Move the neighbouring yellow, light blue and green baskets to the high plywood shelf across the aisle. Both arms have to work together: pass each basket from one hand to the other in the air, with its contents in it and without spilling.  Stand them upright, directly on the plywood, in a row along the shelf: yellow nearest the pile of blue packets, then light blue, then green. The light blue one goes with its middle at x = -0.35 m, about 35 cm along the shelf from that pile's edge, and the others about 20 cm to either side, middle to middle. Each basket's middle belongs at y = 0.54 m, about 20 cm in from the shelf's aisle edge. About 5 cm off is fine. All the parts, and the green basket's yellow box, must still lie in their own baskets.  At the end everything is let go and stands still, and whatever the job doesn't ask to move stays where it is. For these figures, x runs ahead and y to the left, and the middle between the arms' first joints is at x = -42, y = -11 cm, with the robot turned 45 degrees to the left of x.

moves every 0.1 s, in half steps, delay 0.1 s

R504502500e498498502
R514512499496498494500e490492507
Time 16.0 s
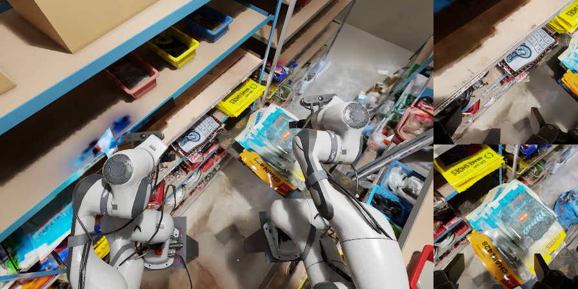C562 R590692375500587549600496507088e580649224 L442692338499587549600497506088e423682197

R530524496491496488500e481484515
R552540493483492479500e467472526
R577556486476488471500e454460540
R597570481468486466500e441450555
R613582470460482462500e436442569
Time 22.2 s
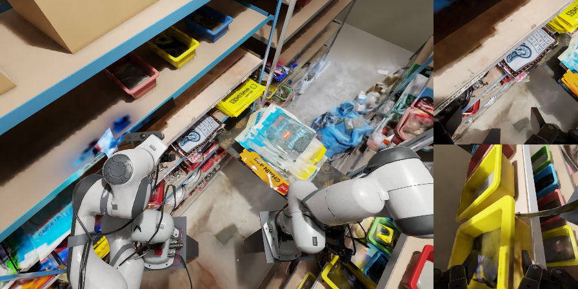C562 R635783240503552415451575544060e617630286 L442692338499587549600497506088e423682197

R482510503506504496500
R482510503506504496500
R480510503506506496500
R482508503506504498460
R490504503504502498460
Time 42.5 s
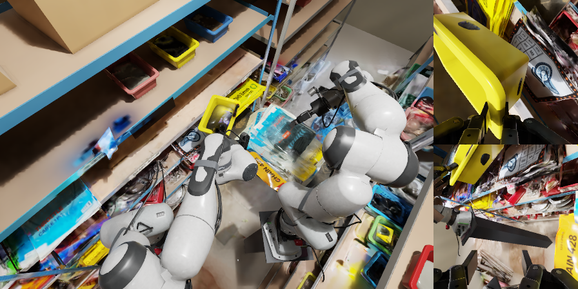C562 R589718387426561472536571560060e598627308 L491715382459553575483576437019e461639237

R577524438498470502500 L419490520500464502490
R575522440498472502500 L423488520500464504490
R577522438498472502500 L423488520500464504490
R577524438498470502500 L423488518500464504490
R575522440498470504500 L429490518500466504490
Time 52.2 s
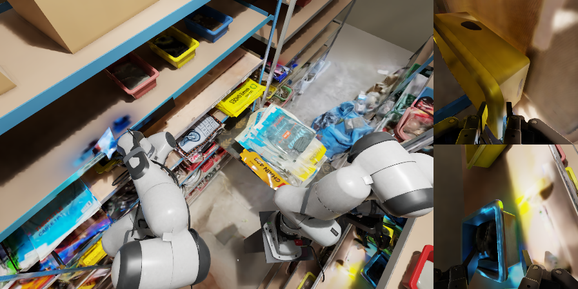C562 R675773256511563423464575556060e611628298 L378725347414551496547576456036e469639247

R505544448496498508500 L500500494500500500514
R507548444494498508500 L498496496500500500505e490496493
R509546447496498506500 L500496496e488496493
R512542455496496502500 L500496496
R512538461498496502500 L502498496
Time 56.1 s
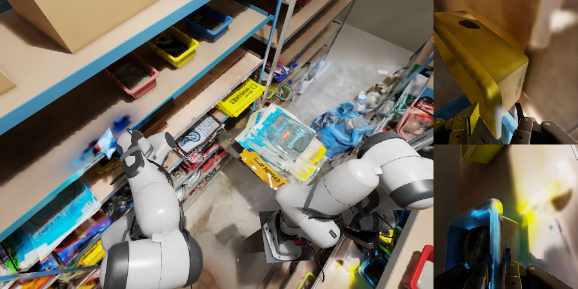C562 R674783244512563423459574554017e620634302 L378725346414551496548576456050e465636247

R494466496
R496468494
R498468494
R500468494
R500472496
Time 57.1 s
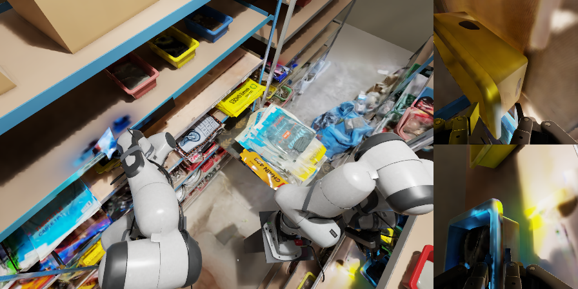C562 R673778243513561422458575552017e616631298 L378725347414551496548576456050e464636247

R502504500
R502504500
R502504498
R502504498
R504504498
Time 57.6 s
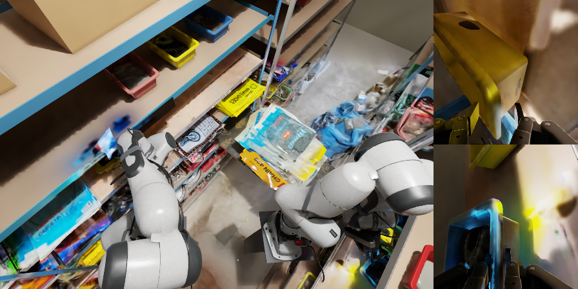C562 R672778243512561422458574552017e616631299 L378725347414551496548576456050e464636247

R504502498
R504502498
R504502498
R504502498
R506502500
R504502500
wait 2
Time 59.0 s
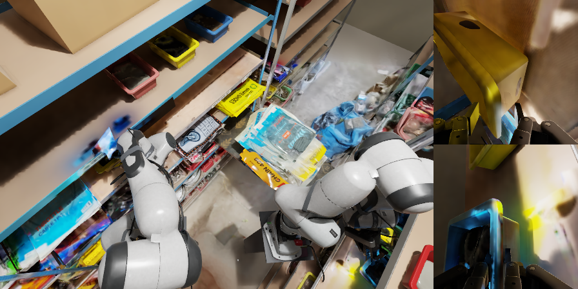C562 R673778244511561421459575552017e614630298 L379724346414550496547576456050e464636245

R455432560502508500490 L569468508500504498510
R446426571504508500490 L579468514500506498510
R445430567506508502490 L577472514498508498509e478506467
R448436571506508502490 L581476520496512498500e479502475
R452442575506508502490 L587482525496514496500
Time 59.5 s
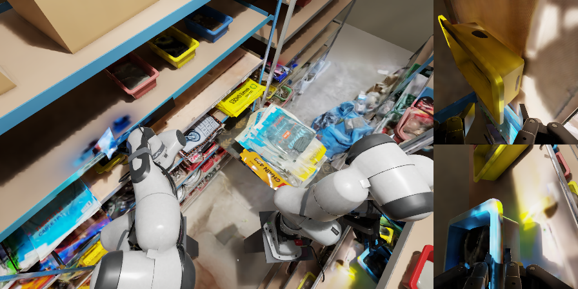C562 R667768256507560420462575554017e604626294 L391718349413550500545578456060e460637239

R458448572504508500490 L588488527496514494500
R464456578502508500490 L590490533494516494500
R468462582502510500490 L592494535494518496500
R474464581500510500490 L594496537494518496500
R482464585498510500490 L598500539492520494500
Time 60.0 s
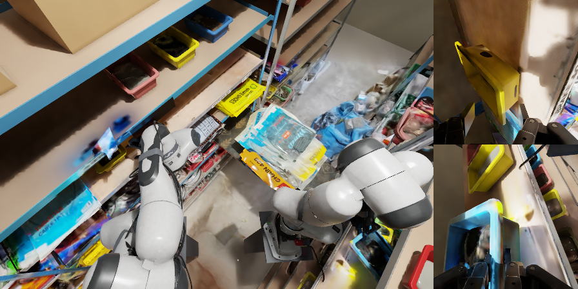C562 R660762272501562422466574558017e597623290 L406714356414550510540578452060e457637237

R486464585498510500490 L598500539492520494500
R490464585498510498490 L598500539492518494500
R490466583496510498490 L598500539492518494500
R492468583496512498490 L600502539492518494500
R492470581494512498490 L598502539492520494500
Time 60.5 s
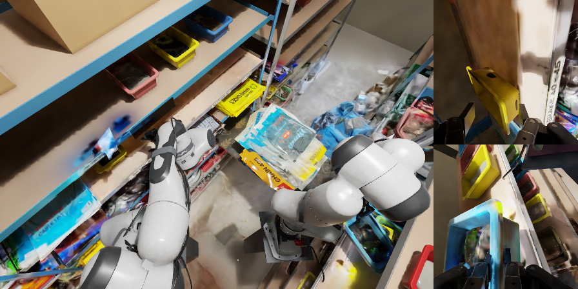C562 R656757289495564423469572562017e596623294 L422711364417551522534578447060e455636238

R494470582494514498490 L598502539492520494500
R494470582492514498490 L600502539492520494500
R494470582492514496490 L598502539492520494500
R494470584492514496490 L598504537492520494500
R494472586492514494490 L598504535492522494500
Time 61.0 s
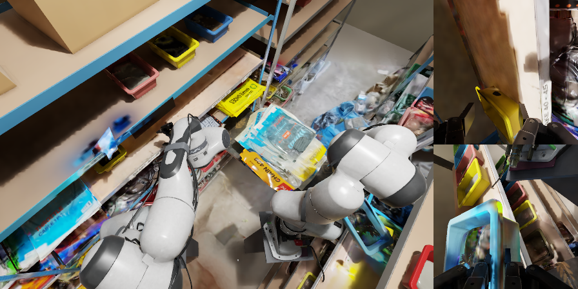C562 R653753306489564424472571564017e597625302 L439709371421552532528578444060e455634242

R494472584492514494490 L594504533492522496500
R492472585492516494490 L594504527492526496500
R492470585492516494490 L591506521492530496500
R492470583492516494490 L587506516494532496500
R484470581492518494490 L586506506494536496500
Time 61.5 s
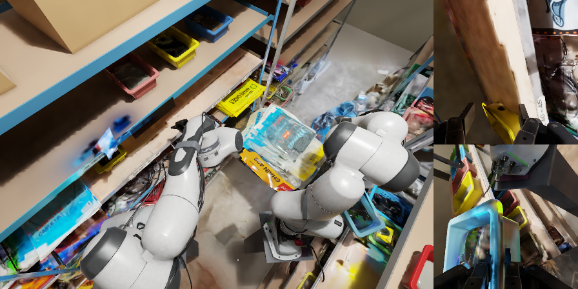C562 R650749324483564425476571566017e598627310 L454707375426553542521577439060e454633243

R476470579492520494490 L586506498496540496500
R472470572492520494490 L578504494496540496500
R461470566492522494490 L570502490496540496500
R453470561492524494490 L563504487498540498500
R449470555492524494490 L561506485498540498500
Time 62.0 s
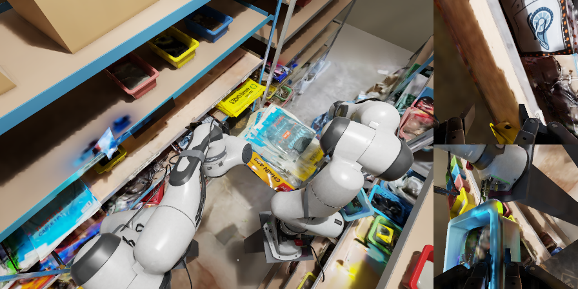C562 R642745339475564427483571568017e598630316 L469707373438555556508576435060e449633239

R443468553492524494490 L561506483498540498500
R439468553492526494490 L561506483498542496500
R437468551492526494490 L561504483498540496500
R435468551492526494490 L561504483498540496500
R435468551492526494490 L563504483498540498500
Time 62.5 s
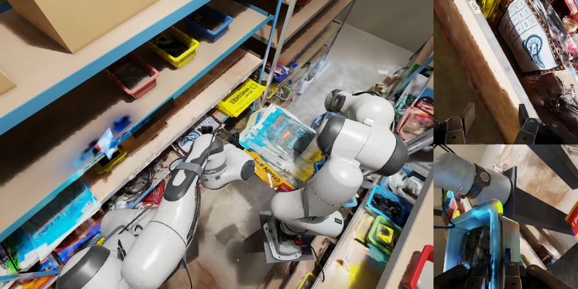C562 R629741350465563431492572569017e597630318 L482706370454556569495576435060e442635233

R436468549492526494490 L563504483500540498500
R436468549492526494490 L563504483500542498500
R435468551492528494490 L563504481500542498500
R434470549492528494490 L561504481500540498500
R435468551490526495490 L563504481500540498500
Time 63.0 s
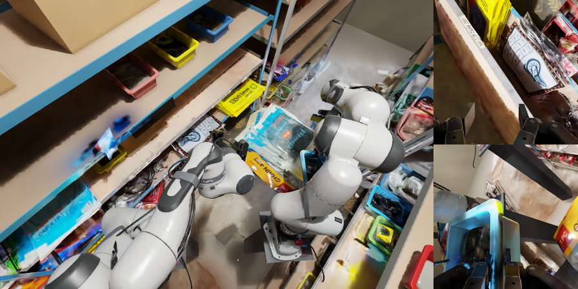C562 R615737361455563436502572570017e595630319 L495705366472557577482576438060e436636230

R435468551490526495490 L565504483500542498500
R435468551490526495490 L563504483500540498500
R435470551492528494490 L563504481498540500500
R433470552492528494490 L565504481500540500500
R434468549492528494490 L565504481500540498500
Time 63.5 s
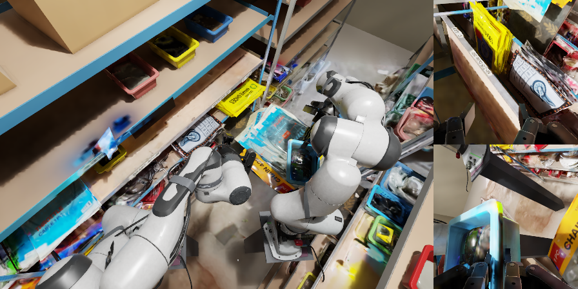C562 R601733372447563443512572568017e593631320 L507704362491557582469577444060e431636229

R435468551492526494490 L559504481500538498500e482494509
R433466552492528494490 L553506483498534498500
R435468551492528496490 L549508483498532500500
R433468554494528496490 L541512486496526500500
R433470554494528494490 L531512488496522500500
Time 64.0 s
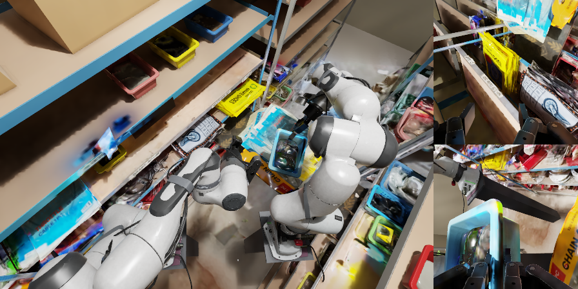C562 R587728383439561450520573565017e592631321 L517703359506555583460578451060e429636230

R435472555494528494490 L526512491496518500500
R433470556494528492490 L518512493496514500500
R433470556494530494490 L512514495496510500500
R435470555496530494490 L508514496498508500500
R433468556496530494490 L508512498498508500500
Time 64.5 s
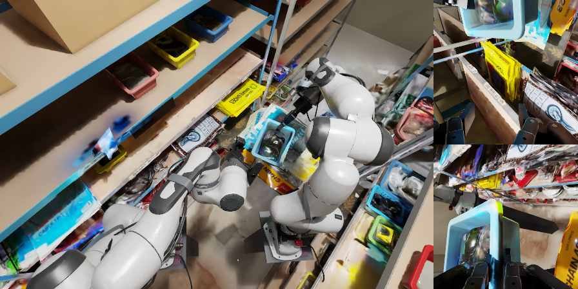C562 R573725394433561458528574561017e589631321 L519703359510556582458578453060e428635231

R435468553496530494490 L508512498498508500500
R438468549496528494490 L506512498498508500500
R456472536496524494490 L504510500
R466474530494522494490 L500506500
R471478528494522496490
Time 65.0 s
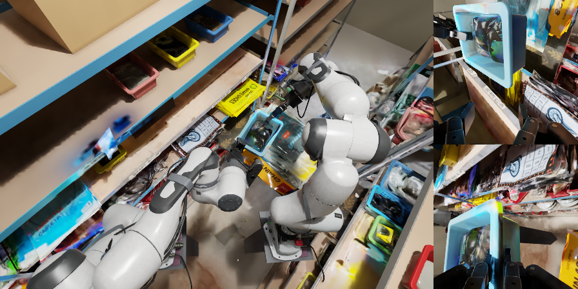C562 R561721403429562465535573558017e587630321 L520705358513557581457577453060e428635231

R475478527494520496490
R477480523496518496490
R481482521496516496490
R485482517496516496490 Le496494508
R487482515496516496490 Le496494508
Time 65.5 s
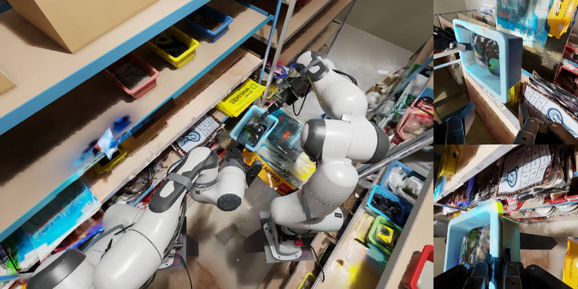C562 R556720407427561469538574556017e586630321 L520705358513556581456577454060e428635231

R489482515496516496490
R487482515496516496490 L504502498
R489484513496514496490 L506502496
R492484508496512496490 L504500496
R496486504494512496490
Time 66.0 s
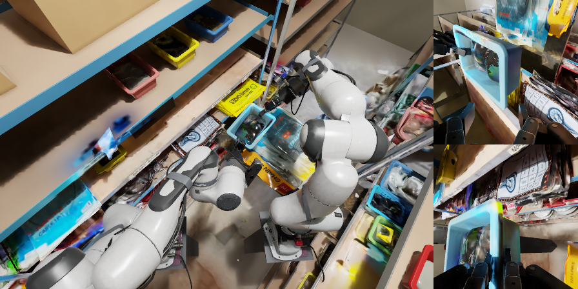C562 R554719409427562471540573555017e586630321 L520705358514557581456577454060e428634232

R500486504494512496490
R502486504496512496490
R502486504496510496490
R502488502496508498490
R502490498498506498490
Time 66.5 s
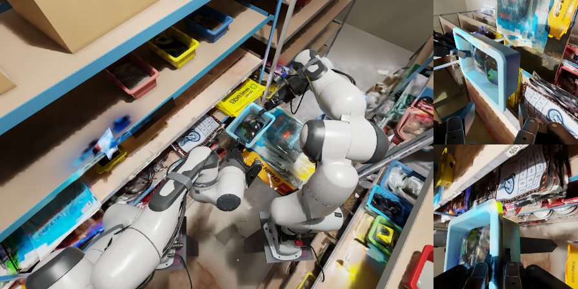C562 R554718409427562472543574552017e586630320 L520705358514557581457577454060e428634232

R502496498
hold
R502504496
R500506496
R500504496
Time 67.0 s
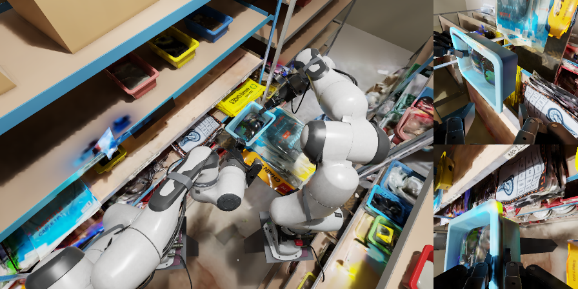C562 R554717409427562473544574551017e586629319 L520705358513556581457577454060e428634232

hold
hold
hold
hold
hold
hold
